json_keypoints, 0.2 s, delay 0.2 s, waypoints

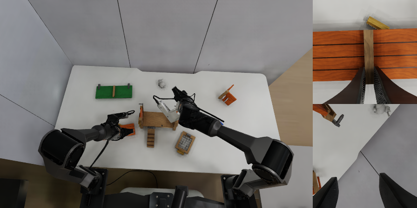R 334 -81 229, 65 -7 -76, 61 64 46, 47. L 216 233 31, 18 4 -98, 22 -98 0, 10. Camera -32 36 968, 42 1 -91, 4 -100 1
{"right": {"points": [255.5, -72.3, 319.8, 313.3, -102.3, 213.6, 353.9, -59.3, 244.5]}, "left": {"points": [193.8, 228.6, 148.4, 218.9, 218.7, 30.5, 212.4, 247.7, 30.5]}}

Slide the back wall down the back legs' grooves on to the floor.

{"right": {"points": [257.0, -74.2, 320.6, 314.8, -100.3, 214.5, 352.4, -63.9, 242.6]}, "left": {"points": [194.5, 228.2, 160.7, 218.7, 223.0, 42.9, 214.4, 242.5, 42.8]}}
